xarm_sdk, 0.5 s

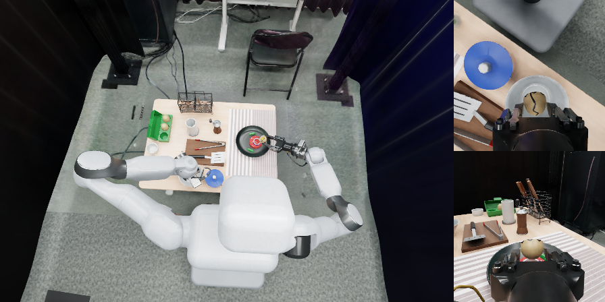R 530 -165 103, 40 87 -30, 91 -42 0, 43. L 302 226 85, 13 6 -99, -59 81 -3, 42. Camera -21 28 1351, 35 1 -94, 5 -100 1
right.set_servo_cartesian([529.9, -165.1, 102.6, -179.7, -72.5, 65.1])
right.set_gripper_position(417)
left.set_servo_cartesian([302.3, 225.8, 85.2, -178.5, 7.9, -143.8])
left.set_gripper_position(411)

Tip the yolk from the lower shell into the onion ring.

right.set_servo_cartesian([530.2, -165.1, 102.8, -179.5, -72.5, 64.9])
right.set_gripper_position(356)
left.set_servo_cartesian([298.1, 227.2, 53.4, -178.5, 7.8, -143.9])
left.set_gripper_position(351)
